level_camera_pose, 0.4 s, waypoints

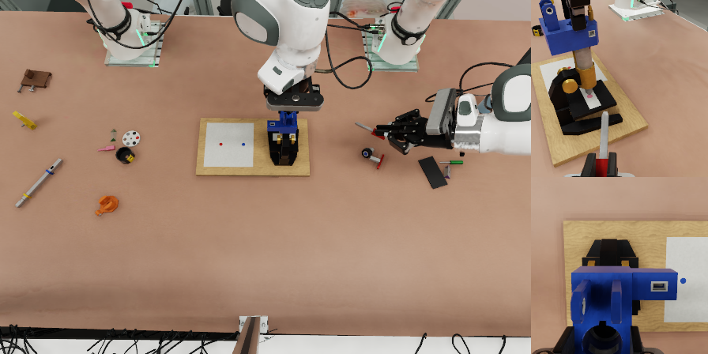R 65 682 429, -1 100 0, -100 -1 1, 46. L 317 700 372, -75 57 34, 44 3 90, 13. Camera 936, 0 95 32, 100 0 0
R516670357499600500400499501046 L579675343425557534544503590013

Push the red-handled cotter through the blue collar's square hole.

R516671357499600500400499501006 L578669354424564511513499599000
